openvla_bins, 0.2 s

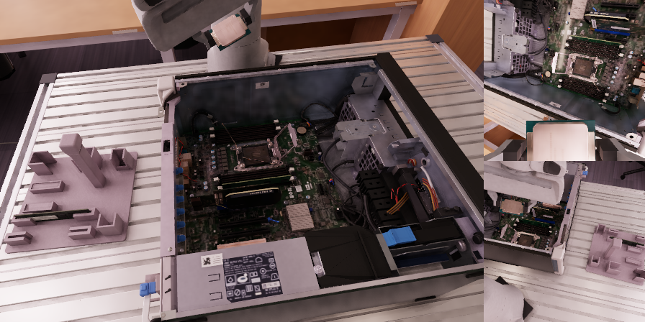R -21 -195 438, 25 30 92, -87 49 8, 52. Camera 510, -1 -59 -81

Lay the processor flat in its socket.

131 135 134 128 128 134 136
